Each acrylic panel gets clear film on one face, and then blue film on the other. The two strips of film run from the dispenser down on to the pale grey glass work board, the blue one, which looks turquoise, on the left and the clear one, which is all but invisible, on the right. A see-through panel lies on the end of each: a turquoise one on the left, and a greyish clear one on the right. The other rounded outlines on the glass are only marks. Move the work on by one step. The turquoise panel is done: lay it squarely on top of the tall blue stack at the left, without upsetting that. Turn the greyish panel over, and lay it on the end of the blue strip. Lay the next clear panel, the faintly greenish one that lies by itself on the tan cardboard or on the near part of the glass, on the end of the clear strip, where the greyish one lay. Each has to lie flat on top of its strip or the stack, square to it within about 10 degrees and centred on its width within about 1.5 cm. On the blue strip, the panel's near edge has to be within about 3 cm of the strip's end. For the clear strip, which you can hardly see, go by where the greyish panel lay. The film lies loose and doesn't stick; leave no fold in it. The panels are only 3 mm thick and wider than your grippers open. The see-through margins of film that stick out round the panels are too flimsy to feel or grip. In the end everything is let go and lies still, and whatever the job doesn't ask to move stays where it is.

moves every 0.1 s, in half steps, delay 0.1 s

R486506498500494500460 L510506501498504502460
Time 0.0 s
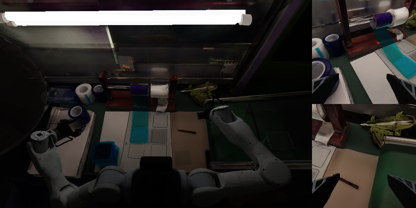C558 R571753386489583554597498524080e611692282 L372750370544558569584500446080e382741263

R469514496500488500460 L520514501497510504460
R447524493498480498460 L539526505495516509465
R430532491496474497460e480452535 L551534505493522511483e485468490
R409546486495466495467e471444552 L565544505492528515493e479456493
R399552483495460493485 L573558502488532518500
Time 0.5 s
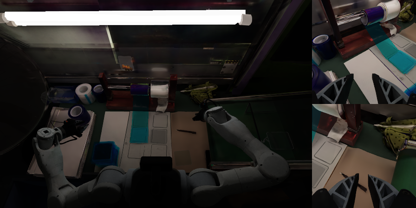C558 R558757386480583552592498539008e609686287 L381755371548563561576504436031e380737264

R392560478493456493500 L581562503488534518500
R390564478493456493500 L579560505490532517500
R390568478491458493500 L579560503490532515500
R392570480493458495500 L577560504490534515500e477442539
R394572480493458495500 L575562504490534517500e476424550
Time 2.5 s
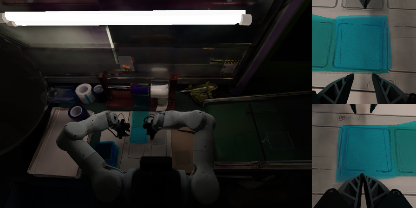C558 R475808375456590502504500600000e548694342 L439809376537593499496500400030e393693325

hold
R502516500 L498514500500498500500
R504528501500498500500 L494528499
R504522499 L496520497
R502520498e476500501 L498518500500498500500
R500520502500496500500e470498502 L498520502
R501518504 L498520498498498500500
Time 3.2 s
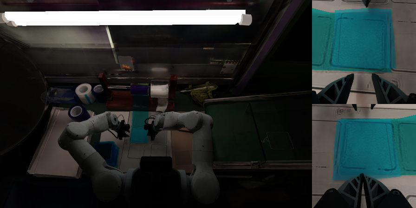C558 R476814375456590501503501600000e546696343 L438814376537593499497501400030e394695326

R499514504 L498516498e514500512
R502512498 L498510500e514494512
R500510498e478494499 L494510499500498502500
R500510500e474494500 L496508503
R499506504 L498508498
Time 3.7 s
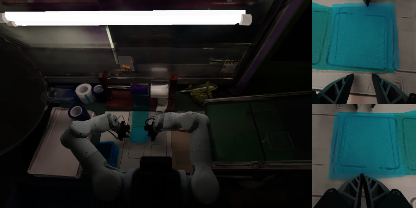C558 R476817375456590500502501600000e542697343 L438817376537593500498500400030e396696329

R499502504 L498508498
R500504500 L498506498e513494510
R500506498e480494499 L500506500e516492512
R500506500e475494497 L496504501
L496504501
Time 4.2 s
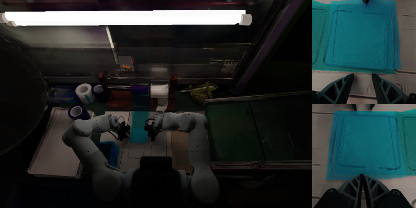C558 R476818375456590500502501600000e539697343 L438818376537593500499500400030e398695330

R500504500 L498506498
R502504500 L498504498
R502504500 L498504498
R502504498 L498504498
R502504498 L497504496
R502504498 L497504496
R502504498 L498504498
R502504498 L498504498
R502504498 L497504496
R502504498 L497504496
R502504498 L497504496
R502504498 L497504496
R502504498 L497504496
R502504498 L497504496
R502498498 L497496496
R500490498 L499490496
R492494499 L516494498
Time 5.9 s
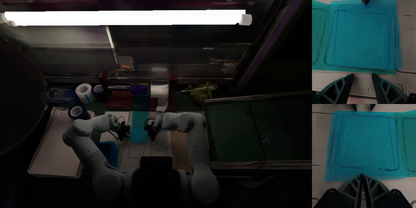C558 R476818375456590501502500600000e537696343 L438818376537593500499500400030e399695330

R480498503 L534500499
R476498501e471498496 L534500499
R480500499e469496496 L524500499
R484494502 L516496500e515490510
R484490500 L514492498e515486508
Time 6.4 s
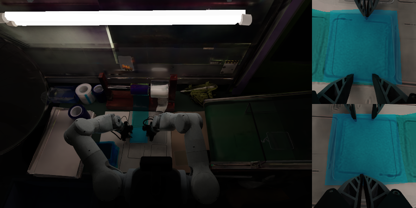C558 R473818375457590500502501600000e533696342 L443818376537593500499500400030e400695332

R484484500 L514486498
R482478500 L516480498
R480470503 L516474500
R482464500 L514470498
R482458500 L514464498
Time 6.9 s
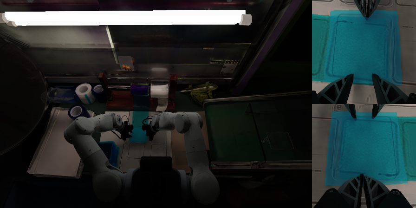C558 R473816375459591501502500600000e532693342 L443815376535594500499500400030e401691332

R482454502e495466491 L516460500
R482452502e495466491 L516458500
R482452502503496504500 L514458500
R480466501501496506500 L514472498
R480480503501498506500 L514486500
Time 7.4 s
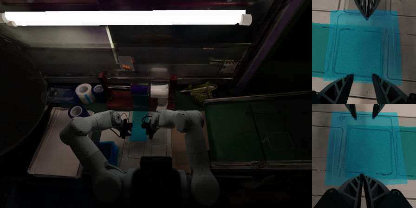C558 R473808375459591500502500600000e532686340 L443807376535594500499500400030e400686329

R482488500 L514494496
R482488500 L514494496
R480488501 L514494496
R480488501 L514494498
R482488500 L514494498
R482488500 L514494498
R482488500 L514494498
R482488500 L514494498
R480488501 L514494498
R480488501 L514494498
R482488500 L514494498
R480476499 L514482496
R478462499 L512468496
R475444497501500506500 L507450495
R473432496501500506500 L505438491
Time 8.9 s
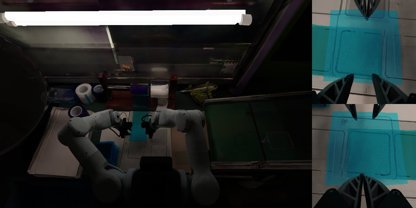C558 R473804375459591500502501600000e533683339 L443803375535594500499500400030e398683326

R462416489501498508500 L496424486
R453406484504498512500 L487416482
R440406476504496514500 L472416471501500496500
R429408467502496516500 L461418463e446480410
R426426463502498516500 L458438459501498494500e448494412
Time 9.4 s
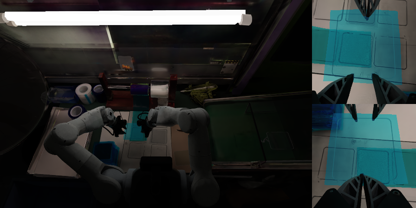C558 R465786369454589499501501600000e534671334 L435785370535594499500499400030e392675313

R433444467502498514500 L465454462501498494500
R437456466502496512500 L469462462
R435464464501496510500 L465470462
R430470459501498510500 L458478459501500496500
R444482461501498508500e492502499 L449484463e477508436
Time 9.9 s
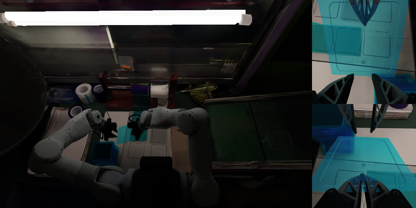C558 R449775360445584499500501600000e532667330 L423776360537593500500500400030e383673295

R446490459501496506500e490508503 L451488462e484506440
R444494459499498506500 L449492463
R444496457499498506500 L447496463500498498500
R444500457 L444500461
R442504455501498504500 L440502460
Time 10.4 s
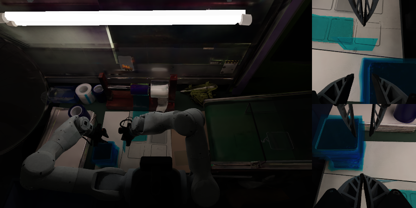C558 R435773351441581499499500600000e528668331 L410774350538593500501500400030e380673282

R442504457e477524509 L444504461
R444506457499498504500e480532513 L442506461
R440508456 L442508461500496500500
R459508467 L458506473
R464506471 L465506477
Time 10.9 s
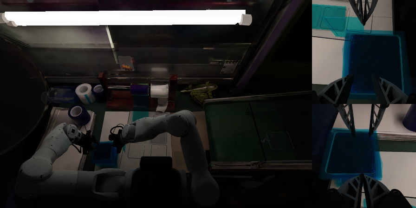C558 R421774341439579499498500600000e521674332 L396776340538593500502499400030e382669276

R460506475e485534512 L462508475
R464506473e492538517 L467508478
R475506477 L478504485
R488510489 L487506494
R497512496 L492512499
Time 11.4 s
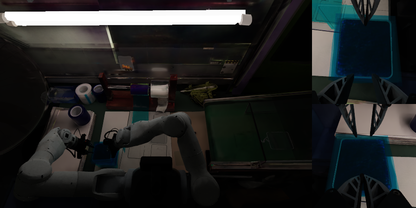C558 R414776335439579498498500600000e518680334 L388777335538593500502499400030e383668275

R506514501e517526518 L492510499
R508512501e521528519 L490506497
R512504498 L488502500
R514498500 L488500498
R518482502 L484484498
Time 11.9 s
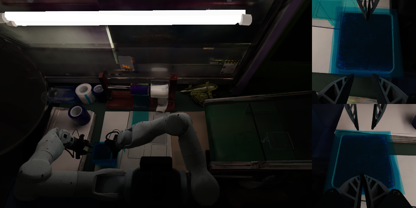C558 R416779335439579498498501600000e520683336 L386779335538593501503500400030e382669275

R521464503 L482468498
R509468507e527490504 L486476500
R501484506e515502506 L496492503
R500496502
hold
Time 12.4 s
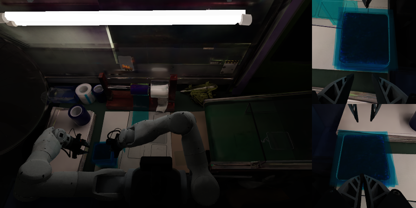C558 R419775335439579498498500600000e524682337 L383775335538593501503500400030e383668274

R498496502
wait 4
R504500503504492501538
R507500509508484501538
R517504518512476500526
R519502524514468500507
R524504531518458500500
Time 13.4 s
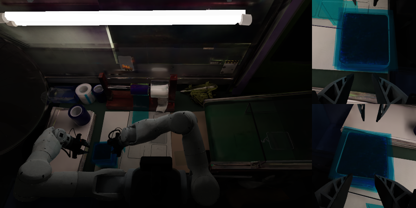C558 R421775336439579493482494598037e525681337 L383775335538593501503500400030e383668274

R525506537524450501500e508500501
R526508541524450499500e504506503
R523510537522450499500
R521512536524448501500
R520516532524448501500
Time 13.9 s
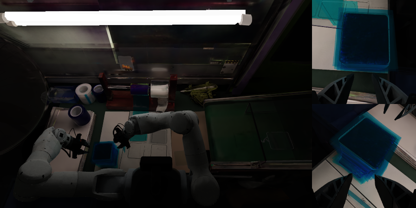C558 R427777345444581482439475575037e525681337 L383775335538593501503500400030e383668274

R519516534522448499500
R518518532522448499500
R516522532524450499500e487528506
R518524528522450499500e487532508
R511520521516458502500
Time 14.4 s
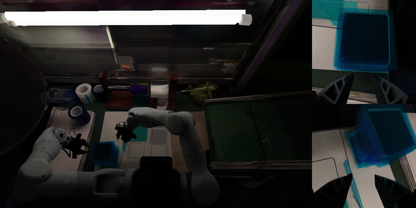C558 R432780353454586476413464535037e522684337 L383775335538593501503500400030e383668274

R513520520514466498500
R508514511510476499500
R505512507506484499500
R502506502502492500500
hold
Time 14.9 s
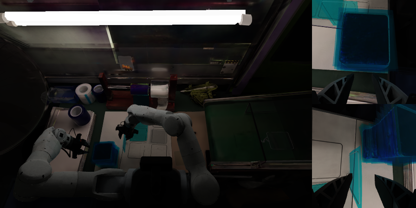C558 R435784357462588474408461504037e519688337 L383775335538593501503500400030e383668274

hold
hold
R496514497500498500500
R494528497500496500500
R495538495
R497540494
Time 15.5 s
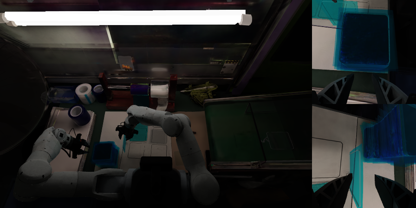C558 R435787358462589473408461502037e518690337 L383775335538593501503500400030e383668274

R501534494500498500491
R505528493500500500491
R514518496500500500487
R524510497500500500491
R529504502500500500486
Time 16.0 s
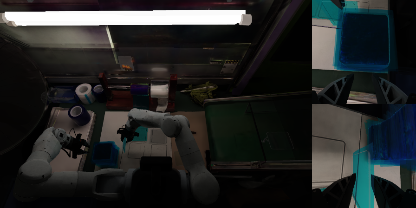C558 R436795356462588473408461501023e517694338 L383775335538593501503500400030e383668274

R527500504500500500490
R521498503500502500495
R517500504
R515500504500500500488
R513500504500500500488
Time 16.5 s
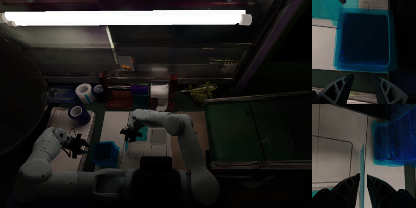C558 R441795356462588473408461501007e521692339 L383775335538593501503500400030e383668274

R512500502
R512500502
R511498505
R507498505
R503498504
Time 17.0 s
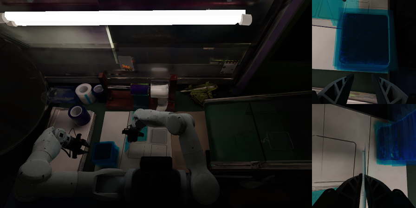C558 R444796356462588473408461501003e523692339 L383775335538593501503500400030e383668274

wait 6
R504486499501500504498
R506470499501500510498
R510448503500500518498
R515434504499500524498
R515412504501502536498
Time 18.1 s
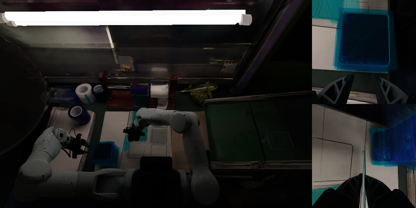C558 R445788356454584472412452500003e530687340 L383775335538593501503500400030e383668274

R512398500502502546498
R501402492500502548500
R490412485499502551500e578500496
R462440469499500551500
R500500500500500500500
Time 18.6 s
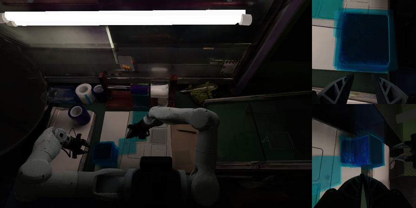C558 R443765353422557473441419499000e550682339 L383775335538593501503500400030e383668274

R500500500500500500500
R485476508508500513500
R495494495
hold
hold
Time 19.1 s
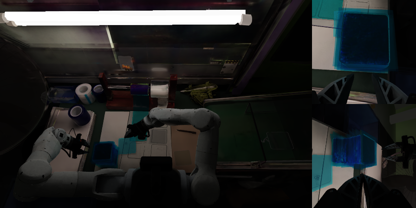C558 R441763353420554474444417498000e552684339 L383775335538593501503500400030e383668274

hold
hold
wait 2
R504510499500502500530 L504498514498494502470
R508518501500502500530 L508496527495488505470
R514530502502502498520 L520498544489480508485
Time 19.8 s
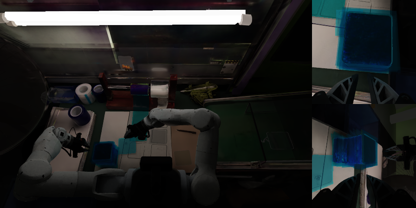C558 R442764352420554474444417498018e552685339 L383774337536593501506498400008e383668276

R519540504504504497500 L526500557483474510500
R519550504503506496500 L539508567479468511500
R521560503503506496500e484504504 L548518572478460513500
R517562504505506495500e476504505 L557530563476458513500
R512562500507504493500 L560540555476460513500
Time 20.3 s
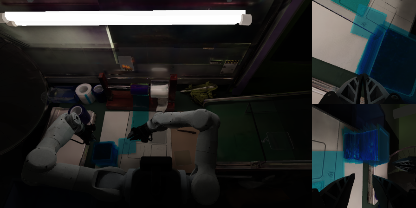C558 R447777354421558481442419498029e552688340 L392776352527596494539483409000e382673289

R506560499505504493500 L562554540474460514500
R508564501503506494500 L563562530474458514500
R506566501505506495500 L563570516474460516500e528538587
R506568501505504495500e458516506 L562576508474460516500
R506568499503504494500e448514505 L564582495474460514500
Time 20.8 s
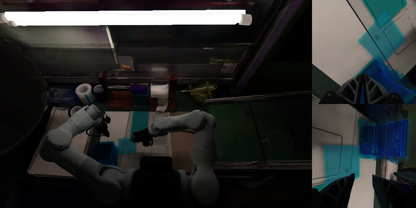C558 R449792356423563488437422496029e548693342 L409790362520596481574473439000e387681312

R502566502507504493500 L561588486474460514500
R502556500505504495500 L548578479477468511500e550534568
R506552497 L538566479481474511500e557518561
R504536499502502498500e464508499 L514548482487482512500
R504526499e459496497 L508536483491490507500
